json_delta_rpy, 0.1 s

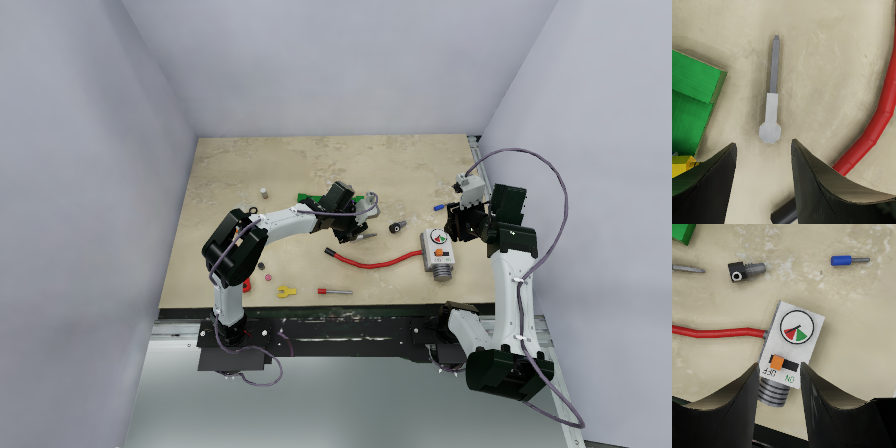R 240 -305 215, 68 25 -69, 35 -94 -1, 30. L 302 -43 57, 20 -60 -77, -96 -29 -2, 42. Camera -163 8 966, 48 0 -88, -1 -100 -1

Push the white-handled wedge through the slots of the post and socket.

{"left": {"position": {"x": -0.1, "y": -0.1, "z": -1.8}, "rotation": {"roll": -0.2, "pitch": 0.1, "yaw": 0.0}, "grip": 0.47}}
